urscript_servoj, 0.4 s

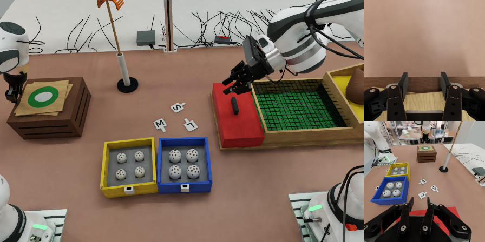R joints 22 -10 4 -145 70 139 -112, 417 -197 248, 7 71 -70, 99 -11 -1, 45. L joints 11 11 -4 -130 41 135 -114, 523 661 147, 0 46 -89, 100 -2 -1, 50. Camera -195 7 869, 60 -4 -80, -7 -100 0
servoj([0.3876, -0.1702, 0.0721, -2.5227, 1.2253, 2.4313, -1.9545]) # right
rq_move(125) # right
servoj([0.1863, 0.1846, -0.0759, -2.2711, 0.7200, 2.3514, -1.9877]) # left
rq_move(110) # left

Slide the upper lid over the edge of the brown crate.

servoj([0.3917, -0.1838, 0.0637, -2.5345, 1.2516, 2.4249, -1.9890]) # right
rq_move(124) # right
servoj([0.1846, 0.1929, -0.0705, -2.2654, 0.7215, 2.3572, -1.9876]) # left
